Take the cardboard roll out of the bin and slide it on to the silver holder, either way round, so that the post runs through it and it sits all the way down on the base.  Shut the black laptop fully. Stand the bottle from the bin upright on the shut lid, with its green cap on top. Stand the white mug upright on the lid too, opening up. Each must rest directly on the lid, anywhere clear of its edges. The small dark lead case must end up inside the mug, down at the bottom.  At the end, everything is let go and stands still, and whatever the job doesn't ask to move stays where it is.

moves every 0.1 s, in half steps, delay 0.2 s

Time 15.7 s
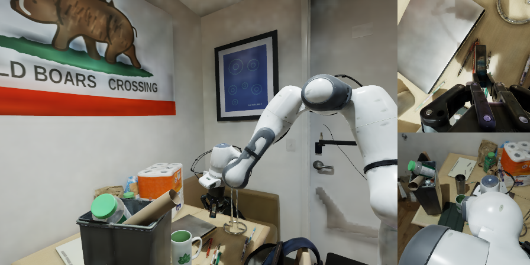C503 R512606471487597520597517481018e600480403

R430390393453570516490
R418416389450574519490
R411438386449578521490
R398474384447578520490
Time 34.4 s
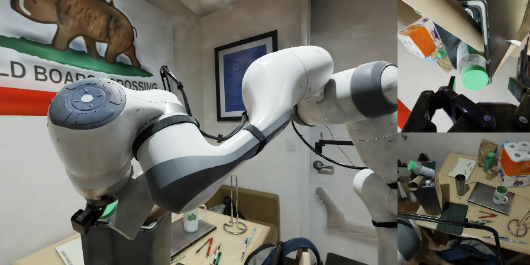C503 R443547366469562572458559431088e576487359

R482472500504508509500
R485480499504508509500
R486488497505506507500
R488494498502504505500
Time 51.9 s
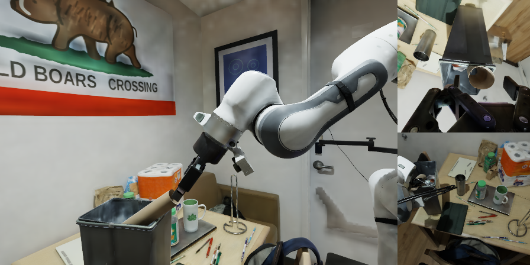C503 R483545374442580512486505401075e634467358

R464516499
R471502496
R473496495
R478496495496498503464
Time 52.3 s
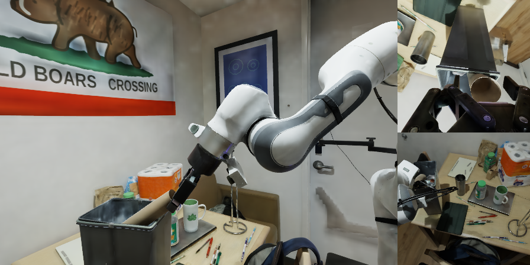C503 R480551375442581512487505401075e628467360

R485500499497498501464
R491502500498498499466
R497502501498500499477
R502500501500500500487
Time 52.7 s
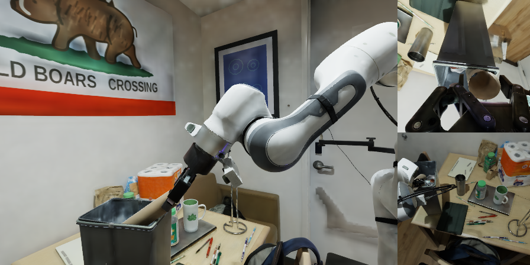C503 R477550374441580511487503401057e626467361

R504500502
R513480500
R521458499
R529432497
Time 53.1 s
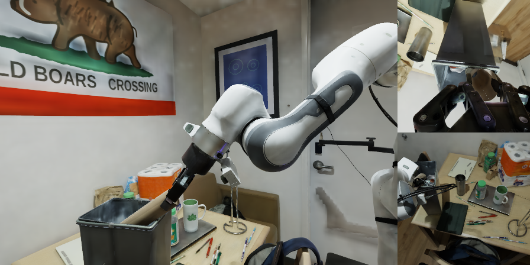C503 R477550374441580510487503401039e625467361

R537414494
R539388491
R537368490
R532352490
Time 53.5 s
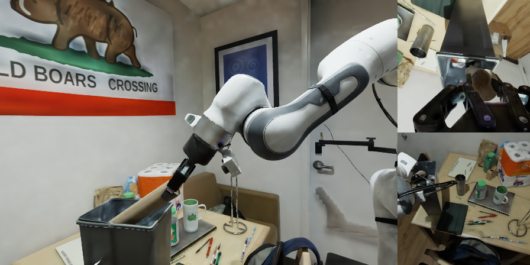C503 R478543375440580511486503401039e629467360

R530344491
R525356491
R523370490497496496500
R519418490497494496500
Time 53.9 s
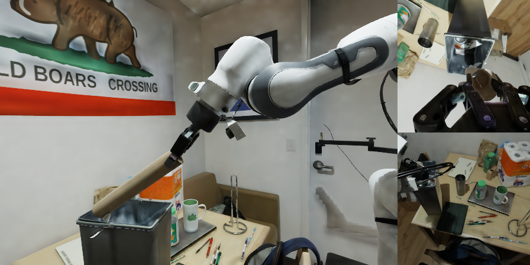C503 R480524375440579512485504401039e636467357

R515458490496494495500
R512488490496496495500
R512500490496496495500
R510500489497496496500
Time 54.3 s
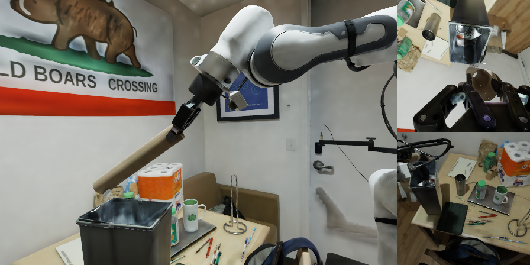C503 R482508374440579512485504401039e639468357

R510500489497496496500
R509498491
R507496495
R505496498
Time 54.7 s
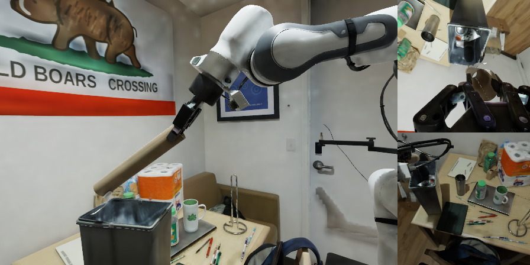C503 R482508374441580511486504401039e639468357

R504498500
hold
hold
hold
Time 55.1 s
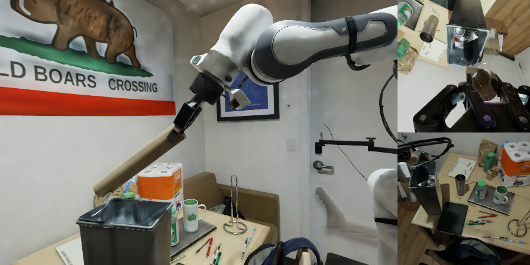C503 R483508373441580510487503401039e639468357

R518490530492518503500
R532480560481536506500
R554466603470564509500
R573460633462584512500
R585458648457594513500
R590460651454600514500
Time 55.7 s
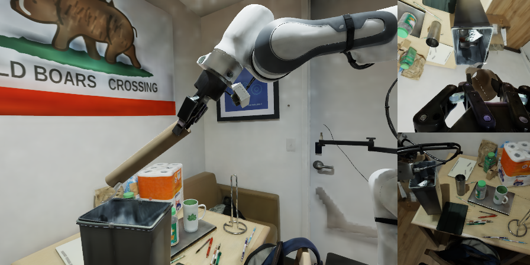C503 R487504382441580512470493405039e642468356

R590464651453602516500
R587466652451602515500
R585468653451602515500
R579466654451602515500
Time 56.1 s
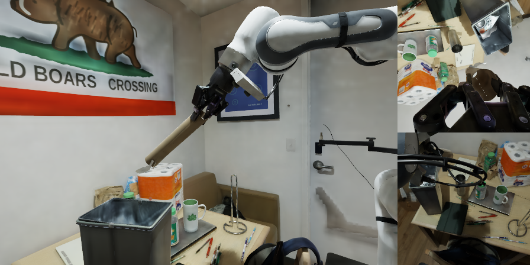C503 R500496405444580521432470433039e646470351

R576466657451604515500
R573466658451604515500
R567472661450602514500
R562476666450602514500
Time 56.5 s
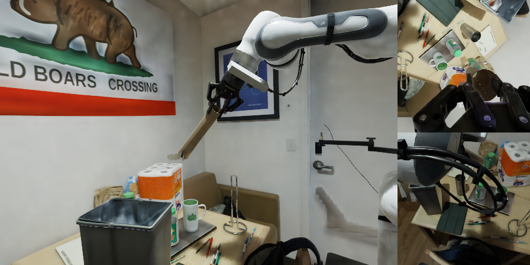C503 R514491428451582529413454483039e644470348

R558488670449602516500
R556496674449602516500
R556508674449602516500
R557516676450600514500
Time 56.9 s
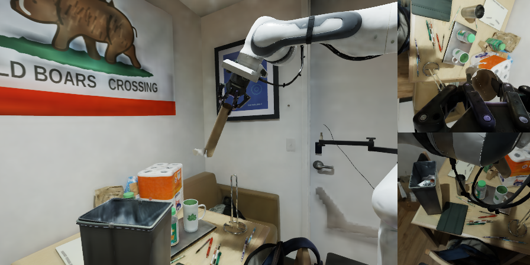C503 R527488451459586531422450538039e636469352

R557524676450600514500
R557530676450600514500
R555538675451600515500
R555542675451598515500
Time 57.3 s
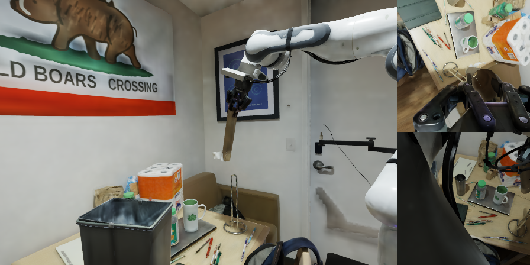C503 R537490472466590527450458576039e629467363

R553548675451598515500
R553550675451596515500
R545548659457586513500
R536542643464576513500
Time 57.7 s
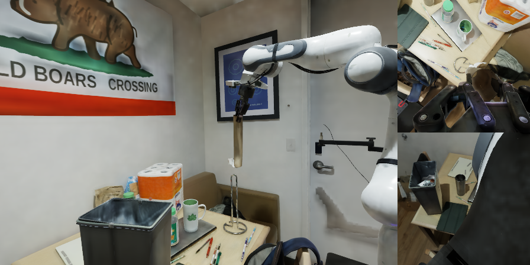C503 R550498498472594519500480598039e622468383

R518526600476554508500
R503510563486534506500
R494498533492520503500
R494494520496514503500
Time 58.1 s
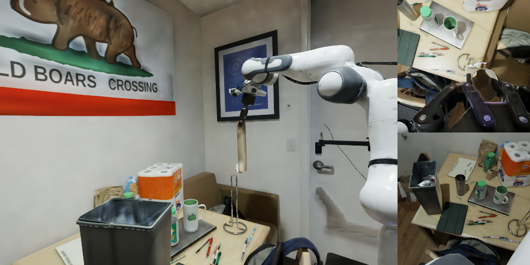C503 R556505516472595512532497595039e618473400

R497494514496512503500
R497500514497512501500
R498504512497508501500
R499506511
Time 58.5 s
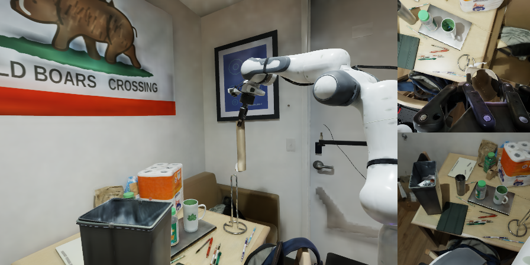C503 R556503517472595512536499593039e617475403

R499506506
hold
hold
R501498498
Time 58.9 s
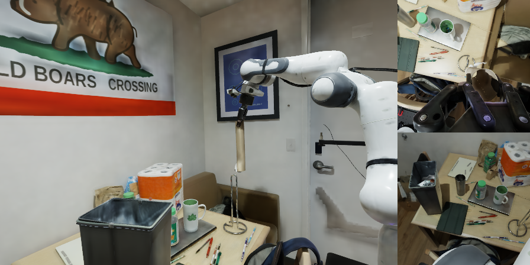C503 R555504519472595512539500592039e616476405

R502498496
hold
hold
hold
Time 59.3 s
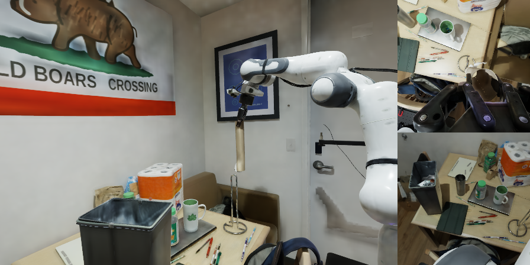C503 R555504519472595512539500592039e616476405

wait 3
R475502500
R447504502
R439514504
R441524510
R460532515
R476536519
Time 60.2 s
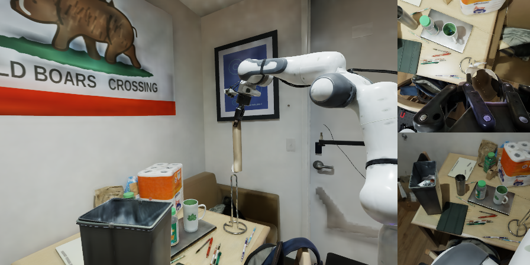C503 R551504518472595511538501592039e615476406

R487538520
R492540516
R494544512
R494544508
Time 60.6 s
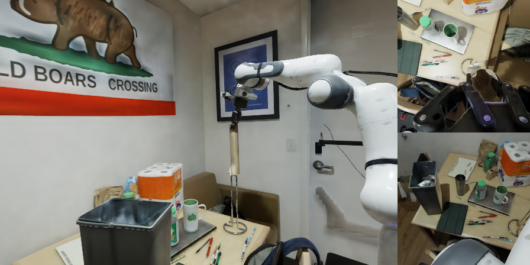C503 R547509518472595510538502593039e614477407

R495546504
R497546501
R499566497
R502586496
